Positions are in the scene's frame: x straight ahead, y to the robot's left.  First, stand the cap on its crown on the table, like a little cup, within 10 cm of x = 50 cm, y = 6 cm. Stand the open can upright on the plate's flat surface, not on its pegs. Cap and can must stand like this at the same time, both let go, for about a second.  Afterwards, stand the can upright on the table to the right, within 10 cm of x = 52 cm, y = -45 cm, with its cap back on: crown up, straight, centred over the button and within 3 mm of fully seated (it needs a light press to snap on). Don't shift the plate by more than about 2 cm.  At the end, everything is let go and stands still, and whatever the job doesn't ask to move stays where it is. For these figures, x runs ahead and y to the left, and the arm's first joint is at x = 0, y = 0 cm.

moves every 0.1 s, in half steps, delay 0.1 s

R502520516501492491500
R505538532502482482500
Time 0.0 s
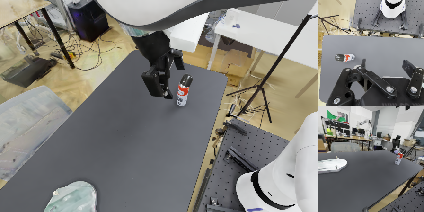C553 R509578324538592506465520408087e591506273

R507568558504468469500
R506590574506458458500
R503614592507448450500
R500628604507440442500
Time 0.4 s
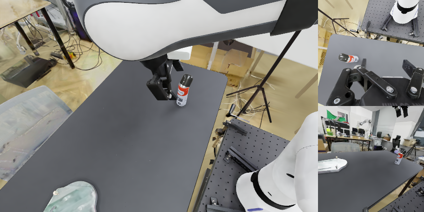C553 R512588333552584516485527405087e583506277

R500636611505436438500
R501638614506434437500
R502636615506432437500
R502634615505432436500
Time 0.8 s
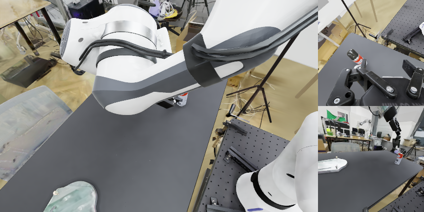C553 R515609350568563538525530408087e566509287

R505630614505432436500
R508626617504434437500
R510614610503440442500
R513604605502446446500
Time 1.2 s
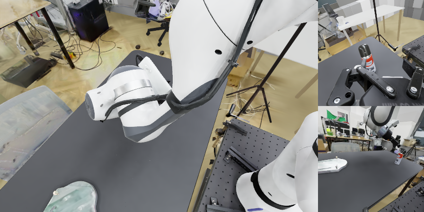C553 R517628367567538563562519423087e551516296

R512584590503454456500
R509568576501460462500
R503542550500474476500
R497518527499484487500
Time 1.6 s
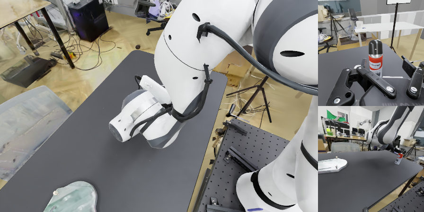C553 R520640379560523577578505438087e541523303

R491502513498492496500
R489494509498494499500
R490492508
R490492508
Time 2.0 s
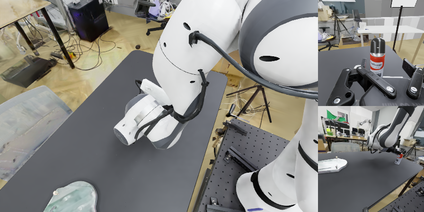C553 R520641380559521578580503440087e540525304

R493492507
R495492504
R499494502
R500496500
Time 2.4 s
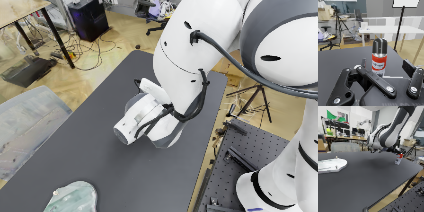C553 R519640381557522579581503441087e540525304

hold
hold
R504500498
R504502498
R504502498
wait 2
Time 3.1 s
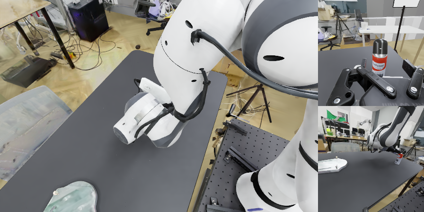C553 R519640381557522579581503441087e540524303

hold
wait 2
R512502515506500499500
R523506530512502496500
R539514550519502493500
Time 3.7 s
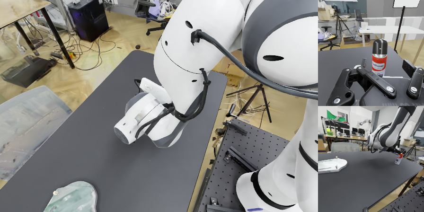C553 R520640382557521579581502441087e540525304

R549522564523502491500
R541524554520502492500
R539524550519504493500
R532518546515504496500
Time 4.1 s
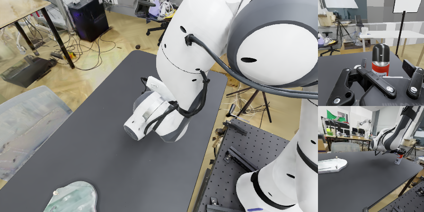C553 R527641390557514581581504442087e538527306

R526512547514504497500
R521510541511504498500
R516510537510504499500
R512512532507502500500
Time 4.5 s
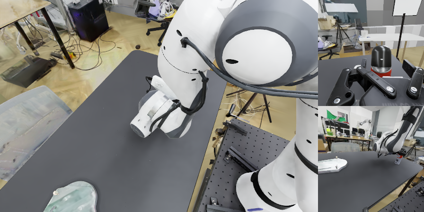C553 R532642395558510581581504441087e537529309

R510512528506502502500
R511514527
R509516526
R511518527
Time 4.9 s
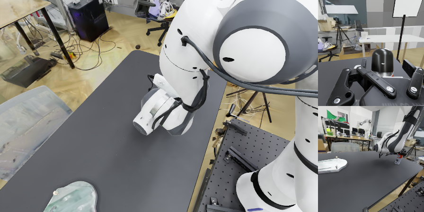C553 R533642398558509581581504442087e537530310

R511518527
R507518522
R503518517
R501518513
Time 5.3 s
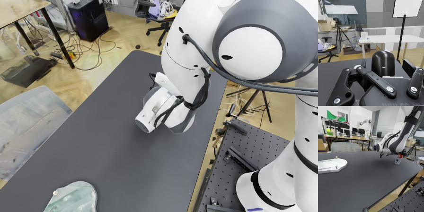C553 R535642400558509581581504441087e538530311

R499518512
R499516509
R498514506
R496508502
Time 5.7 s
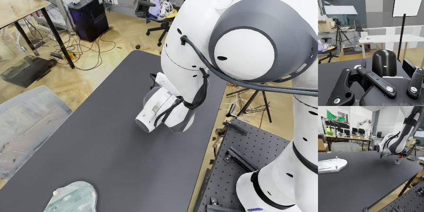C553 R535643401558508581581506441087e537531312

R496502499
R497496498
R499494497
R502494497
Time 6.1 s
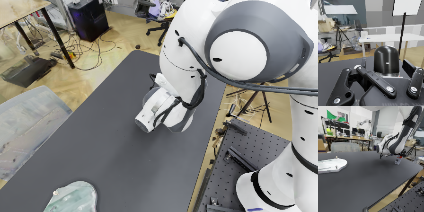C553 R534645402559509581580507441087e536532313

R504492498
R504492498
R504492498
R502492497
R502494497
R502494497
R502496497
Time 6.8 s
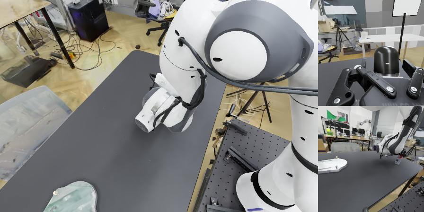C553 R534645402559508581580507441087e536532313

R502496497
R502496497
R501498498498500499460
R501498498498500499460
R501500498498500499460
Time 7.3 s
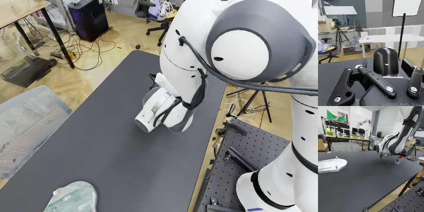C553 R535644402559508581580507441073e537532313

R500500500498500499460
R500500500498500499460
R499502502500500500460
R499502502500500500460
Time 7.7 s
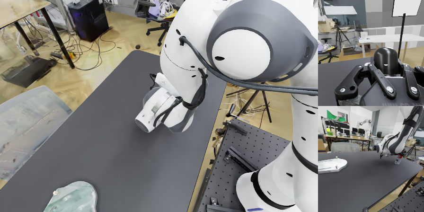C553 R535644401559508581580507441051e537532313

R499502502498500499460
R499502502500500500460
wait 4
R502486504
R504470508
R506446509496500502490
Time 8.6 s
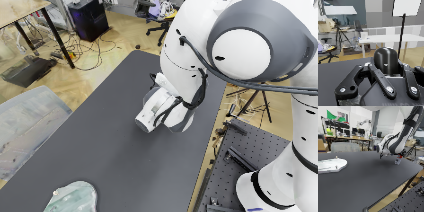C553 R535644401559508581580506441051e537531313

R509428508493500503490
R499414497481498511490
R488412485467496521490
R469426457448496535490
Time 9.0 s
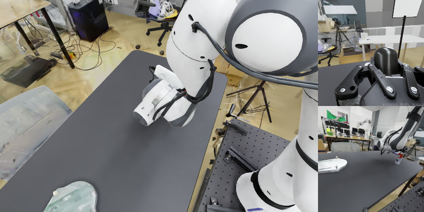C553 R533634403558514580581505441051e546523308

R452438432434496545490
R432460408421494553490
R417476394415492558490
R407498384411490561490
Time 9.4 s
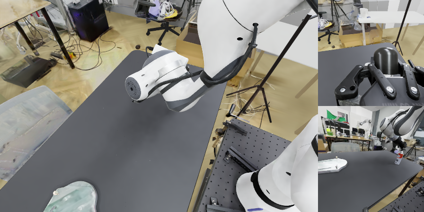C553 R523627393549555567580502440051e562512298

R399514381410490562490
R393528382411490561490
R390536385411492561490
R391546390414492560490
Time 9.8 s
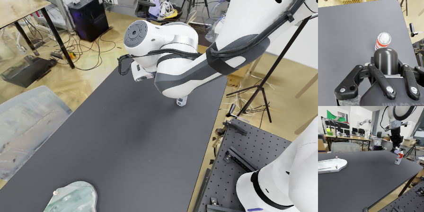C553 R510629377527589538582499443051e572508292

R420536429439494544490
R417540434441496545490
R404558428432496548490
R387576414420496555490
